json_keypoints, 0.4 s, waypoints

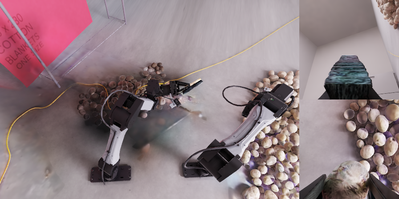R 170 -435 243, 31 -32 -89, -64 -77 5, 45. L 378 -180 207, 5 -98 17, 37 -14 -92, 23. Camera -166 25 929, 55 0 -84, -4 -100 -2
{"right": {"points": [132.6, -396.9, 350.5, 191.1, -410.0, 241.5, 149.3, -460.1, 244.7]}, "left": {"points": [372.5, -61.9, 186.8, 386.4, -183.0, 187.2, 370.6, -177.1, 226.4]}}

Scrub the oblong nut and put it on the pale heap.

{"right": {"points": [55.1, -469.6, 362.7, 77.6, -519.4, 255.4, 58.2, -524.3, 255.4]}, "left": {"points": [372.5, -61.9, 186.8, 382.2, -181.4, 197.6, 374.8, -178.7, 216.0]}}
